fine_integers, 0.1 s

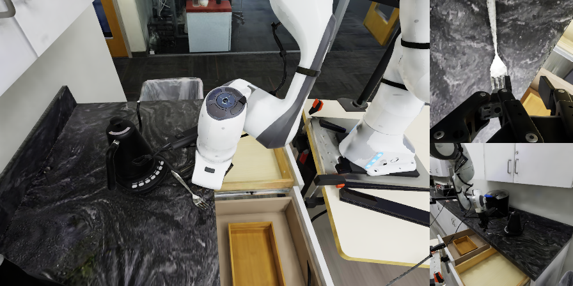R 503 174 272, 14 -12 -98, -80 -60 -4, 36. Camera 451 528 847, 5 -67 -74, -100 -8 0
50274,17376,27238,27599,-13779,2711,3595

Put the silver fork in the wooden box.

53557,15619,26372,27856,-12811,2129,3534
